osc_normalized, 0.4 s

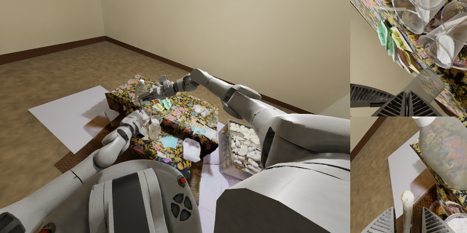R 676 -159 254, 40 67 -62, 27 -73 -62, 37. L 614 -146 220, 83 -48 -28, 15 68 -72, 2. Base. Head -26 48. Camera 45 -1 767, 59 -43 -68, -37 -90 24

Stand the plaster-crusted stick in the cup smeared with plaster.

[-0.113, -0.244, 0.128, -0.099, -0.140, -0.237, -0.27, -0.001, -0.002, 0.000, 0.000, 0.000, 0.000, 1.00, 0.000, 0.000, 0.001, 0.000, 0.000]
